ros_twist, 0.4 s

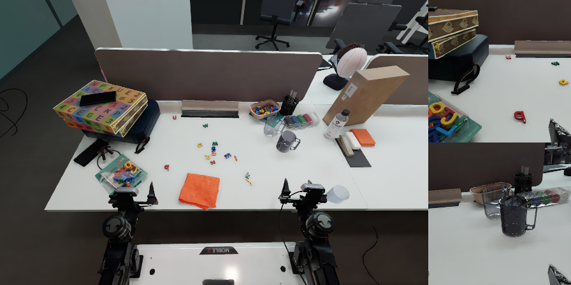R 245 -313 158, 100 -6 -4, -6 -100 -7, 88. L 245 292 153, 100 -3 -4, -3 -100 -1, 88. Camera -78 34 817, 62 -3 -79, -2 -100 3

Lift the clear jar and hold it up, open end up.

right_twist: {linear: {x: 0.014, y: -0.055, z: -0.005}, angular: {x: 0.12, y: 0.15, z: -0.33}}
right_gripper: {position: 0.088}
left_twist: {linear: {x: 0.000, y: 0.000, z: 0.000}, angular: {x: 0.00, y: 0.00, z: 0.00}}
left_gripper: {position: 0.088}
